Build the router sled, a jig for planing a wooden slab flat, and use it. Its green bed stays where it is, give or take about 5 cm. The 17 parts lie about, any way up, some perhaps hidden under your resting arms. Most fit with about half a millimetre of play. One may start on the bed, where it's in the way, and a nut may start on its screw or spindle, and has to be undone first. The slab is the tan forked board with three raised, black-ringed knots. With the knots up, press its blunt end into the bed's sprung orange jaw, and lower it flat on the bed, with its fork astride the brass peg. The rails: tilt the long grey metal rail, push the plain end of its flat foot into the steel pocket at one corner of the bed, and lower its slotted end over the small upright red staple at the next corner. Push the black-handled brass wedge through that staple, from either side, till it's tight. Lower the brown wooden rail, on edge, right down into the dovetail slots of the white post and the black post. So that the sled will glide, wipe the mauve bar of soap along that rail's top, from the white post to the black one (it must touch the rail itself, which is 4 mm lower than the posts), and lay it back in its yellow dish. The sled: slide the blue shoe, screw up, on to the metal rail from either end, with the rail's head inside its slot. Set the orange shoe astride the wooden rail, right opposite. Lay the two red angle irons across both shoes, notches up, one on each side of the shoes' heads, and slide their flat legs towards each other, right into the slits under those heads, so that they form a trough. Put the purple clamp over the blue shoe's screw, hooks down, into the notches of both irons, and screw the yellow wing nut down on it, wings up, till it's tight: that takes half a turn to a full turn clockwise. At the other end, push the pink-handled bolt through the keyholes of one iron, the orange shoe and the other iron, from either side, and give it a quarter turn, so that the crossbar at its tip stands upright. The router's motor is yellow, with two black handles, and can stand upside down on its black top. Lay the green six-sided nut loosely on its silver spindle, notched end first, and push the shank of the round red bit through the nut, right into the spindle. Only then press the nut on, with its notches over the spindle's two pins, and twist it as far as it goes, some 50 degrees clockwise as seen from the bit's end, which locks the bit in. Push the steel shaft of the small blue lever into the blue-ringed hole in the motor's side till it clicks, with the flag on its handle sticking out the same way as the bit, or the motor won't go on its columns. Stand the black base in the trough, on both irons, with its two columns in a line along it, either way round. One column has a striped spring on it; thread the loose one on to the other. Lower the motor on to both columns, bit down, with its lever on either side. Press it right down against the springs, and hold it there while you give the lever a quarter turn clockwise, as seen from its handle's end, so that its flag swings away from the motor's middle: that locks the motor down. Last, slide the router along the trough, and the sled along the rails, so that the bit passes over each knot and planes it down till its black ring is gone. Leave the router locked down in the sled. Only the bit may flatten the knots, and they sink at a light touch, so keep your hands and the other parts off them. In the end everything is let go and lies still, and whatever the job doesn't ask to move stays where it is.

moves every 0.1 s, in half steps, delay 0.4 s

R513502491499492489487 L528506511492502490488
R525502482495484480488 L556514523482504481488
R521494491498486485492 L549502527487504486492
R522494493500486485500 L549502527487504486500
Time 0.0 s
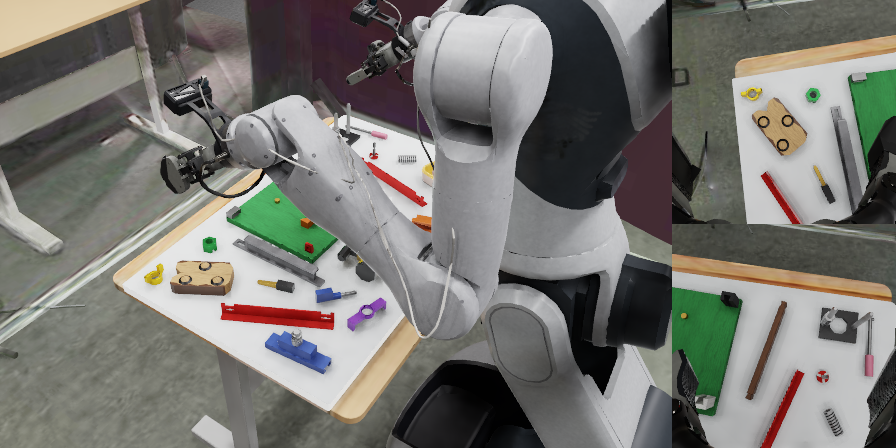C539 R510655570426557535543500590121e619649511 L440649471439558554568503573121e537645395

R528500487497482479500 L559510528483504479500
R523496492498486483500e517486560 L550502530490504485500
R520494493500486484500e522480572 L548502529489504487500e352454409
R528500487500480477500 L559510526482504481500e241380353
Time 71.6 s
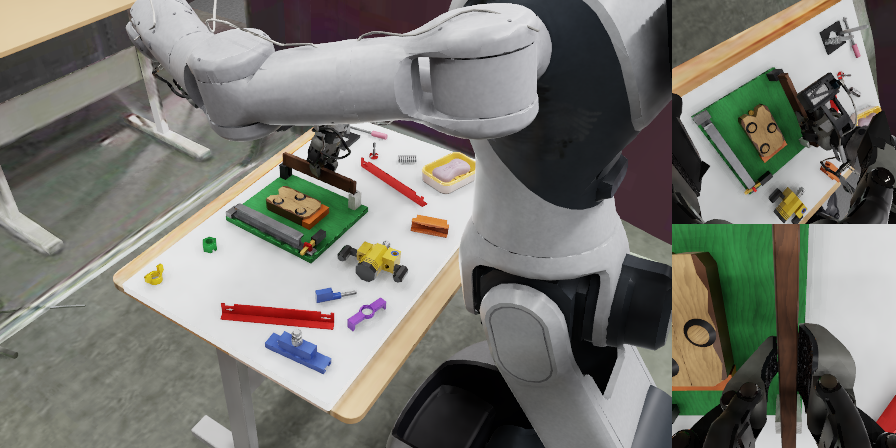C539 R490705543478596516560500580013e581636539 L442643536515572568577449537108e471588425

R504504501502498499490
R502504499502500499490
R501502498500504500490
hold
R501500498500500500490
R499504498
R499508498
R499510498
R500500500
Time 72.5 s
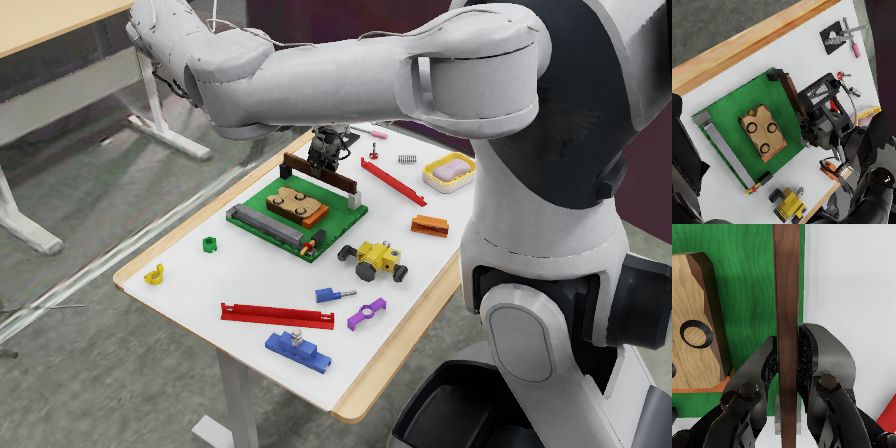C539 R490706543479596517561499579013e581637539 L442643536515572568577449537108e471588425

R500500500
hold
hold
hold
hold
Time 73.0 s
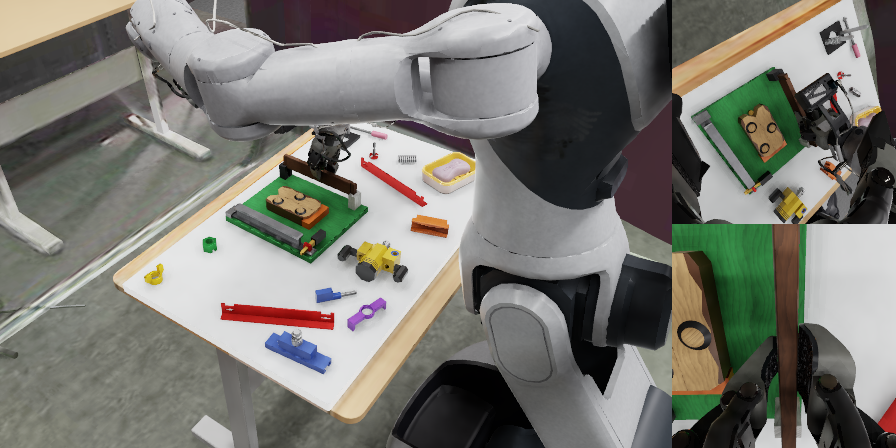C539 R490707543479596517560499580013e581637539 L442643536515572568577449537108e471588425

R500506500
R500512500
R500512500
R500512500
R500512500
R500512500
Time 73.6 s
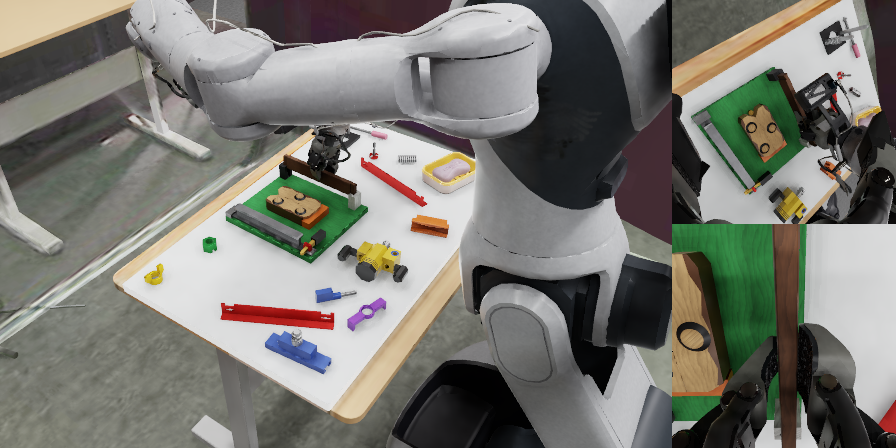C539 R490707543479596517560499580013e581637539 L442643536515572568577449537108e471588425

R500514500
R500500500
R500500500
hold
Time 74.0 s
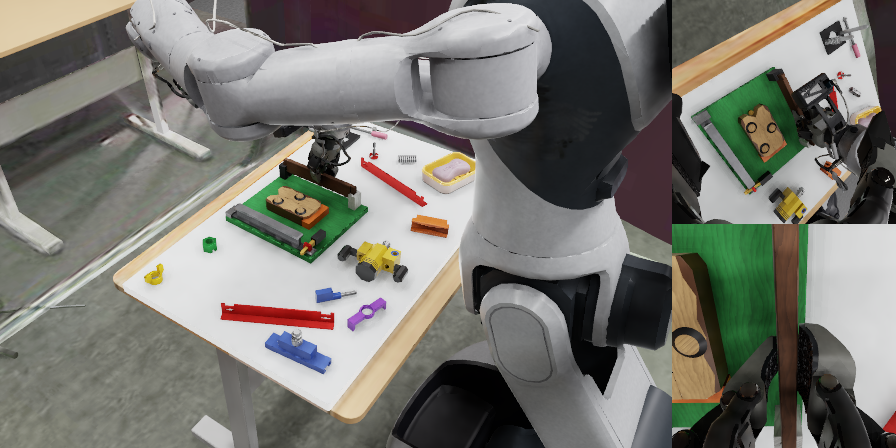C539 R490709543479596517560499580013e581637538 L442643536515572568577449537108e471588425

hold
hold
R500506500
R500510500
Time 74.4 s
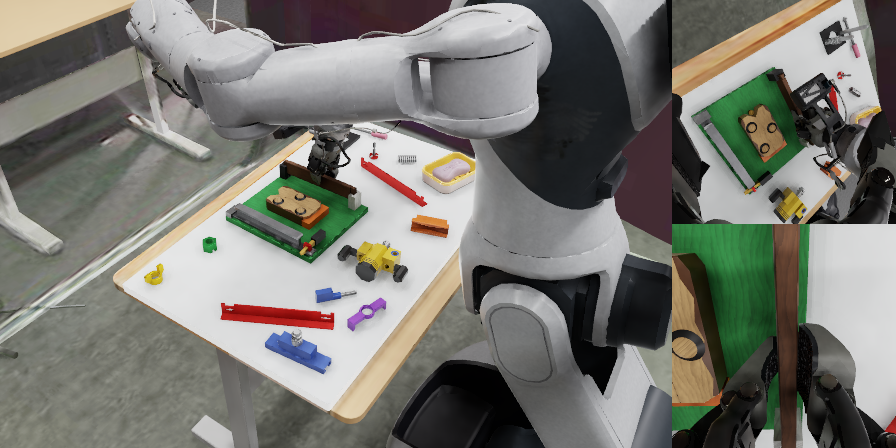C539 R490710543479596517560499580013e581637537 L442643536515572568577449537108e471588425

R500512500
R500512500
R502514501
R502512501
R502510501e504510485
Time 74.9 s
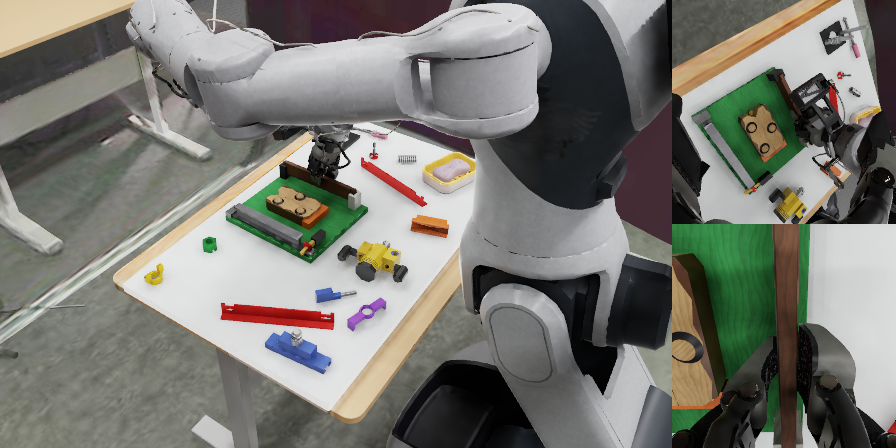C539 R490711543479596517560499580013e581638537 L442643536515572568577449537108e471588425

R502512501e505510483
R502508501
hold
hold
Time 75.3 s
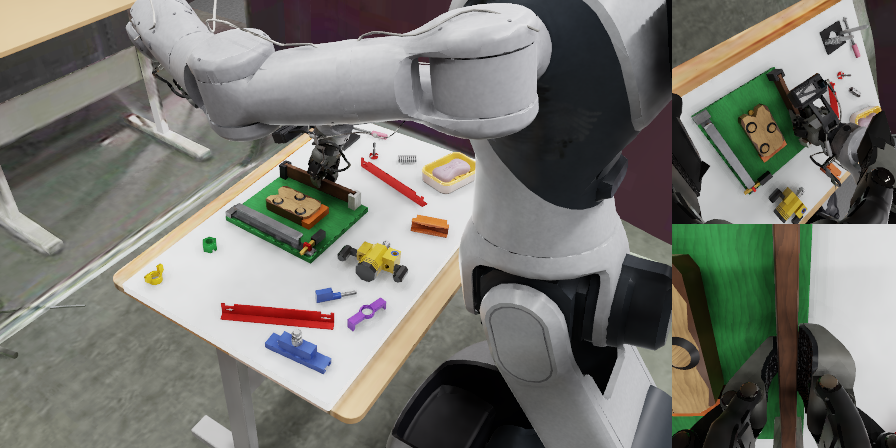C539 R490713543479596517560499580013e580638536 L442643536515572568577449537108e471588425

hold
hold
hold
hold
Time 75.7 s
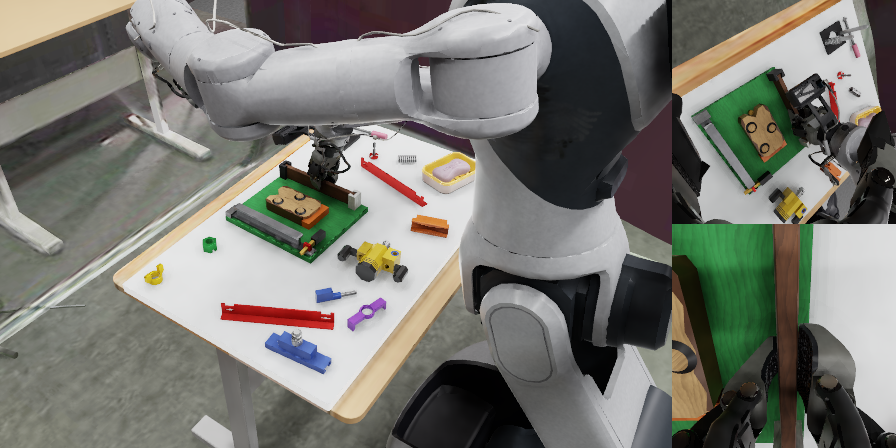C539 R490714543479596517560499580013e581639534 L442643536515572568577449537108e471588425

hold
R500502500
R498500499
R498500499500500500525
R500500500500500500525
R500498500500500500520
R500498500500500500505
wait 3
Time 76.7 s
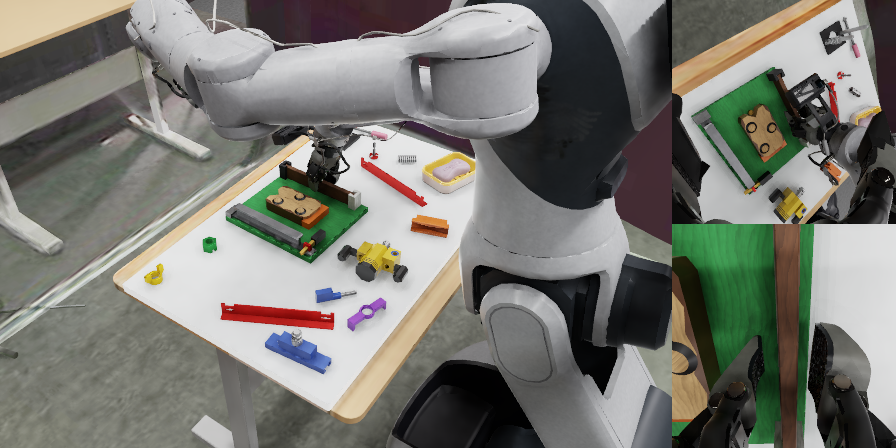C539 R490714543479596517560499580034e580639534 L442643536515572568577449537108e471588425

R505482497
R510462494
R510452494
R509452496
R504472499
R501490502
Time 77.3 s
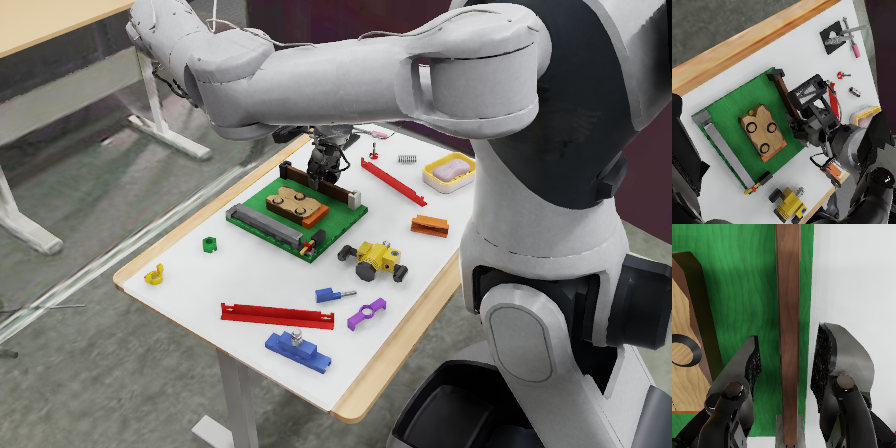C539 R490711542479596517561499580036e581639535 L442643536515572568577449537108e471588425

hold
hold
hold
hold
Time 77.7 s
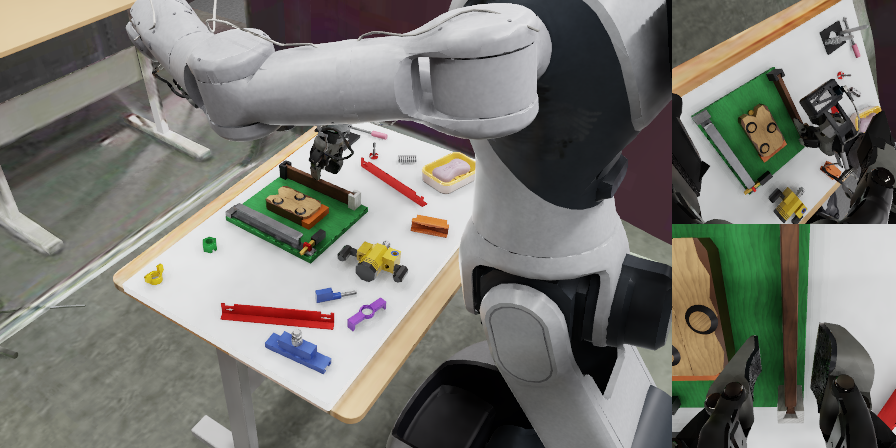C539 R492704541479596517560499580036e583638538 L442643536515572568577449537108e471588425

R530494506501486496521
R557486513503472495521
R554488516503476495513
R558496517503476495500
R566500515504470493500
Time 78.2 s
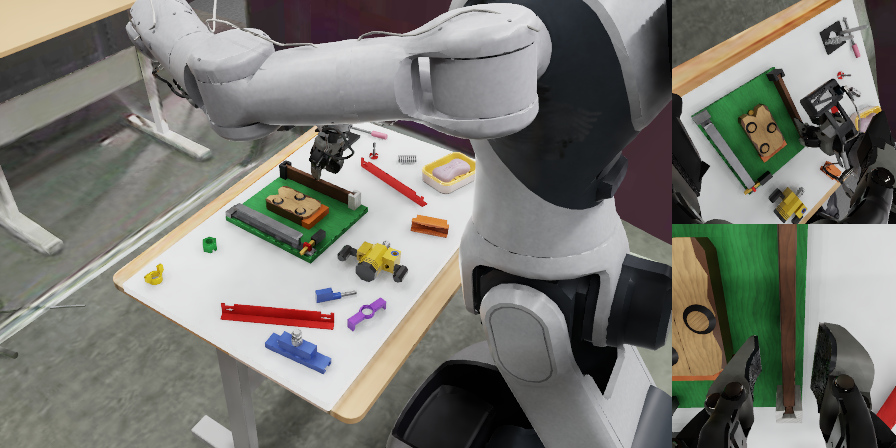C539 R493704541479596517559499581040e584638539 L442643536515572568577449537108e471588425

R560504516504476493500
R558504515503476495500e546474545
R565502513503470495500e553466551
R557502521506476493500
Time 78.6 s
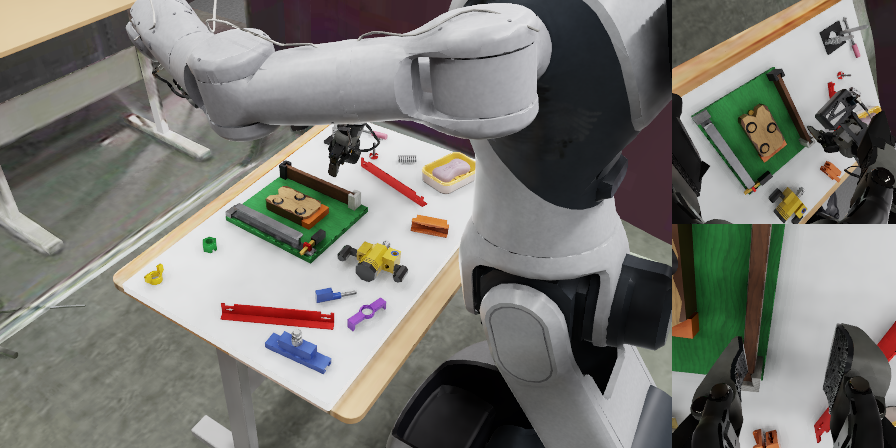C539 R503702544479597515542495591056e593637546 L442643536515572568577449537108e471588425

R557502519506476493500
R564502515504470493500
R556504515503476495500
R558504517503476495500e541460533
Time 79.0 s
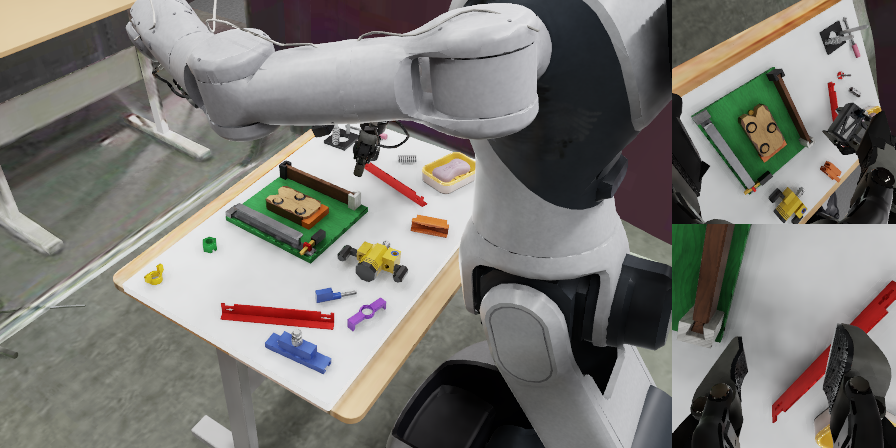C539 R515702546481597513524492597056e604633553 L442643536515572568577449537108e471588425

R567504513504470493500e546452537
R557500519506476493500
R556500517503478495500
R564502515503470495500
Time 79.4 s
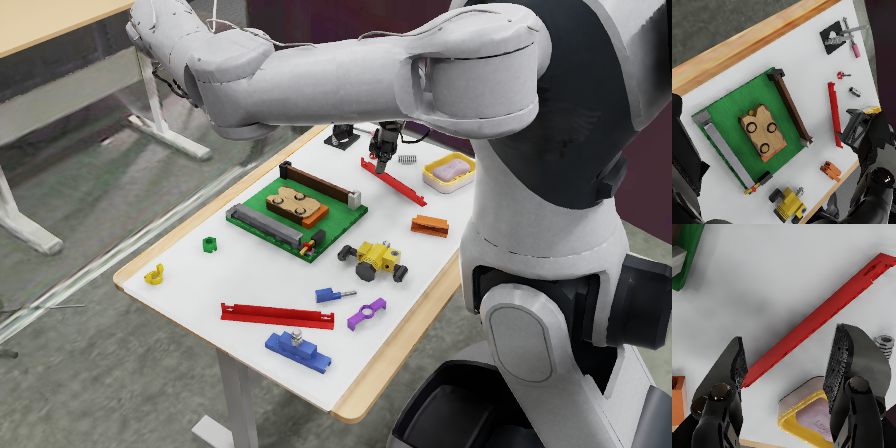C539 R526703548482598512506489599056e612628558 L442643536515572568577449537108e471588425

R560504514504476493500
R560502516504478493500
R564502515503470495500
R558504515504476493500
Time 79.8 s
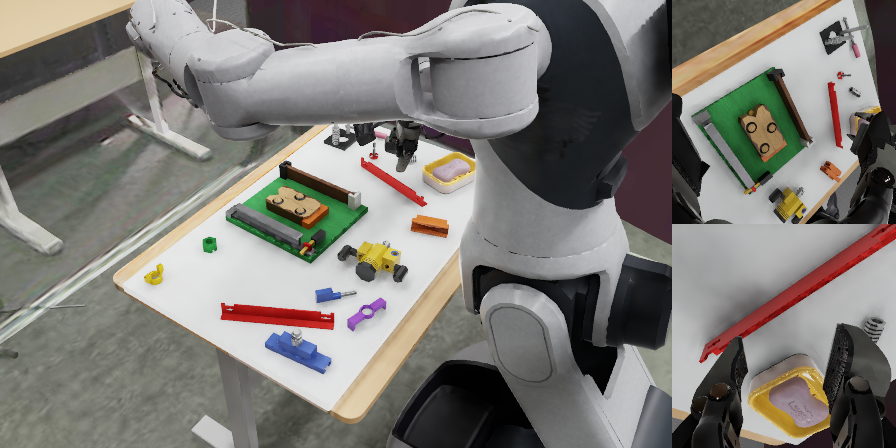C539 R537703551483598511486486598056e620620563 L442643536515572568577449537108e471588425

R559502513502478492500
R555500512502476494500
R558502515504478493500
R535502509503486497500
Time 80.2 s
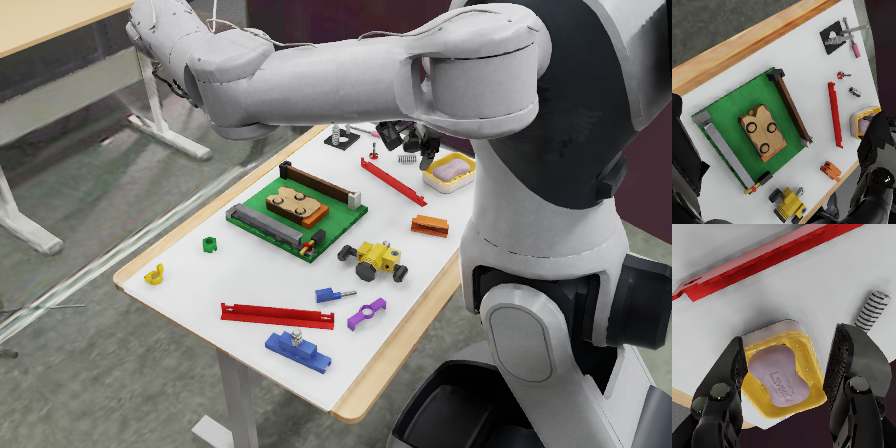C539 R549703553485598511468485593056e628613566 L442643536515572568577449537108e471588425

R528502505501488498500
R528502503501488496500
R530502506501490496500
R522500504501490498500
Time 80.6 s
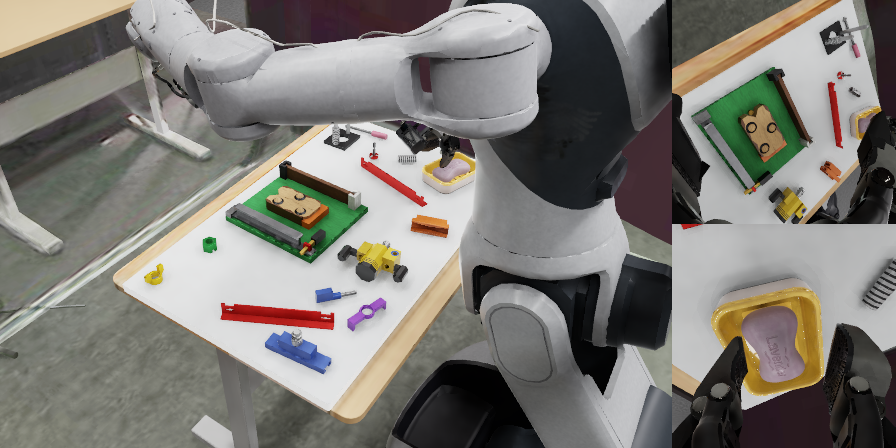C539 R559704556488599511453485587056e634606567 L442643536515572568577449537108e471588425

R519500505501492498500
R518502503501494498500
R516502502501494498500
R516502500501492498500
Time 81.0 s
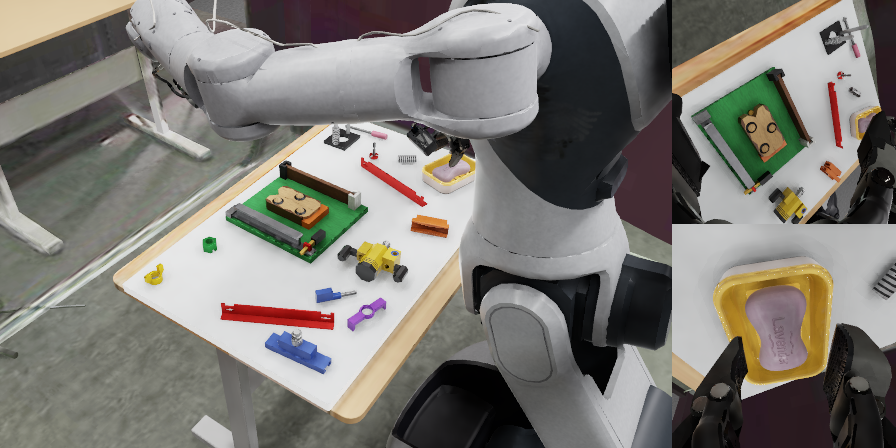C539 R564704557488599511447485583056e637603568 L442643536515572568577449537108e471588425

R514500502501492498500
R510500501
hold
hold
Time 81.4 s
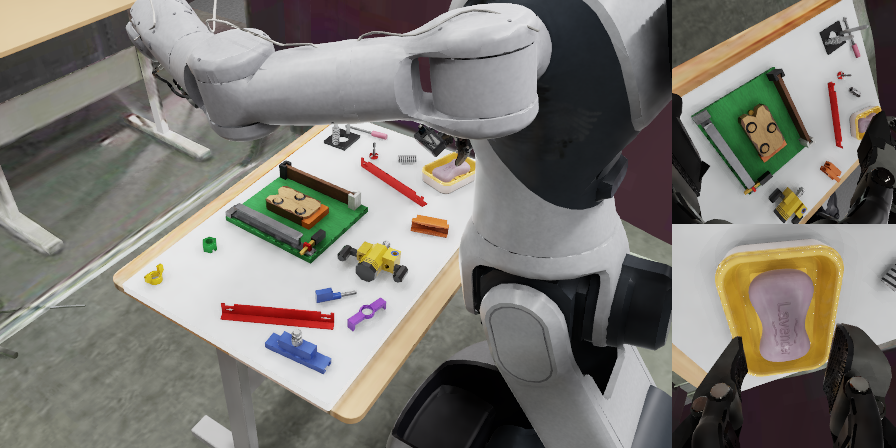C539 R567704558489599511443485580056e638600568 L442643536515572568577449537108e471588425

hold
hold
R502508501
R503516505
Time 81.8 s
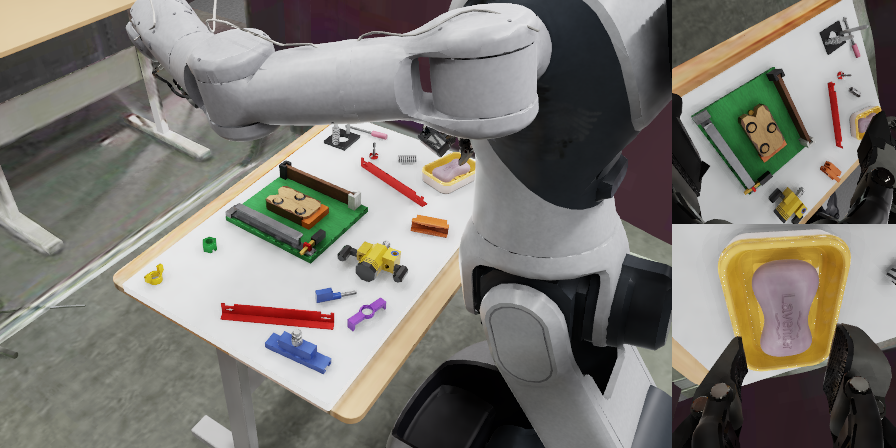C539 R568704558489599511440485579056e639599568 L442643536515572568577449537108e471588425

R507520506
R505520505
R503516503498500501500
R501516502
R503518505
R503522505
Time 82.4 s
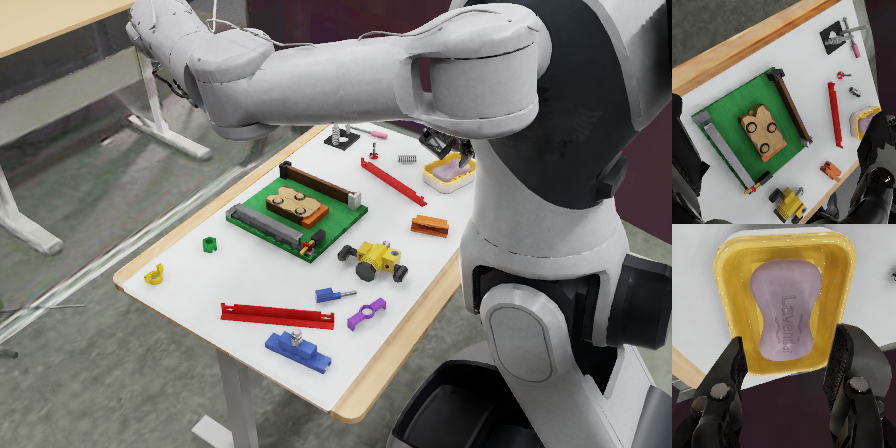C539 R569707559489599511440485579056e639600568 L442643536515572568577449537108e471588425

R501516502
R500514500
R498514501
R498516499
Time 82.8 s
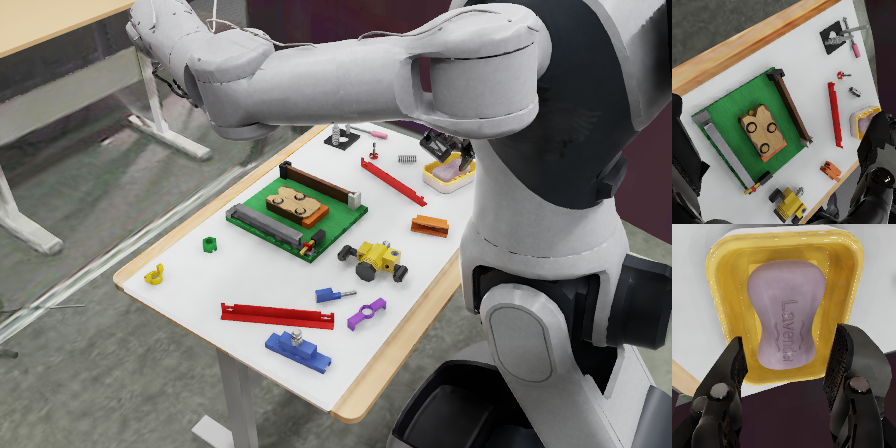C539 R570710560488599510440485579056e639601567 L442643536515572568577449537108e471588425

R498516499
R498516499
R498516499
R498510499
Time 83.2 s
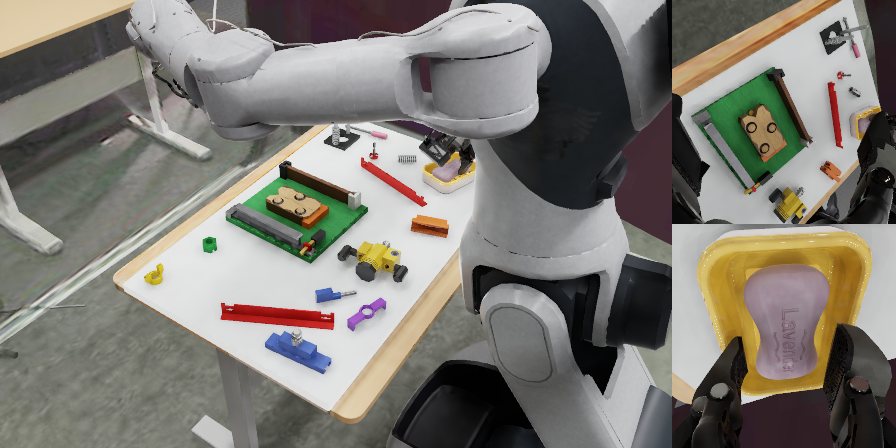C539 R570713560488599510440485579056e638602567 L442643536515572568577449537108e471588425

R499506498
hold
R498502499500500500460
R498500499500500500460
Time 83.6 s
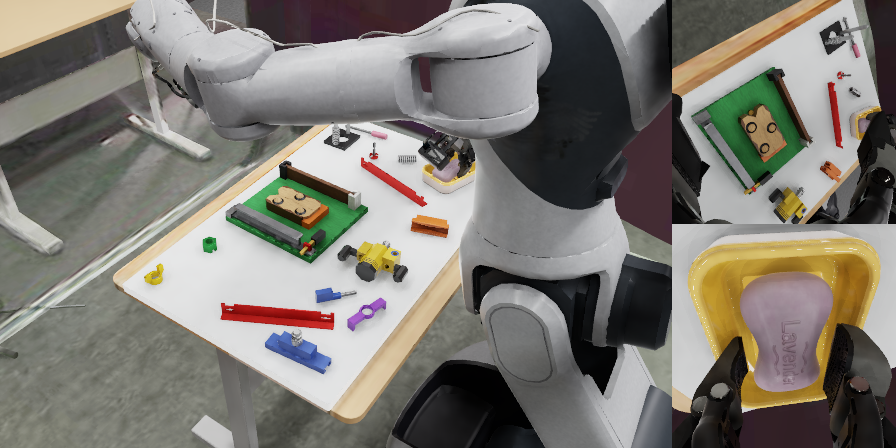C539 R570715561488599510440485579056e637604567 L442643536515572568577449537108e471588425

R498500499498500499460
R498500499498500499460
R498500499500502500460
hold
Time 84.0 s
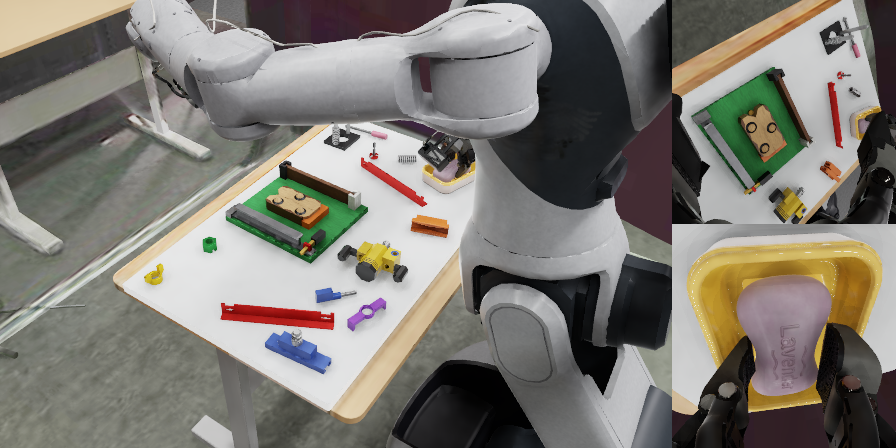C539 R569716561488599510440485579045e637604567 L442643536515572568577449537108e471588425

hold
hold
hold
R494468498
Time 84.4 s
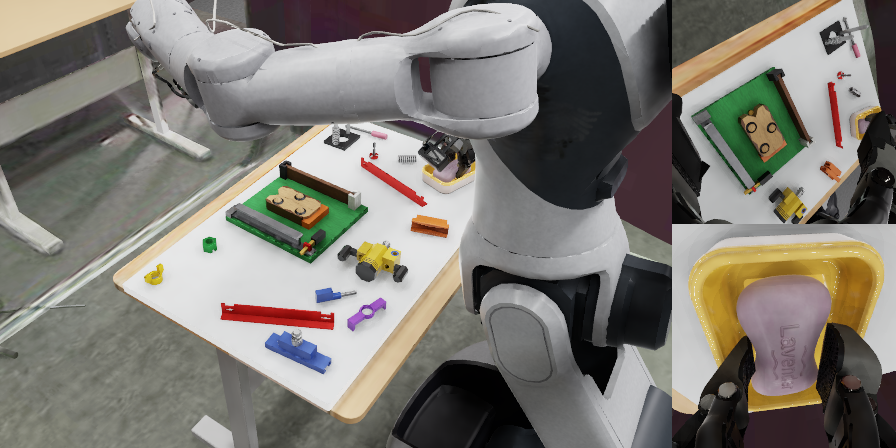C539 R570716560489599509440486579045e637604567 L442643536515572568577449537108e471588425

R492438498500498500490
R462442494502494501490
R441464487504492501490
R422476473501490504490
R447484480499494504490
